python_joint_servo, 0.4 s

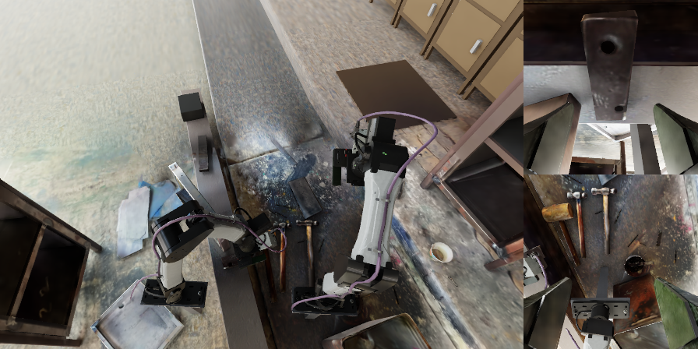R joints -11 85 109 -86 -5 -9, 276 -293 691, 48 0 -88, -1 -100 0, 87. L joints -54 107 47 -25 2 16, 158 42 329, 3 -10 -99, -94 -34 1, 83. Camera -157 -48 1362, 56 2 -83, 5 -100 0
right.servo_j([-0.195, 1.483, 1.910, -1.509, -0.092, -0.160])
right.gripper.move(0.087)
left.servo_j([-0.937, 1.865, 0.824, -0.436, 0.038, 0.286])
left.gripper.move(0.083)

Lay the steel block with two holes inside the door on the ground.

left.servo_j([-0.938, 1.918, 0.847, -0.420, 0.036, 0.285])
left.gripper.move(0.082)
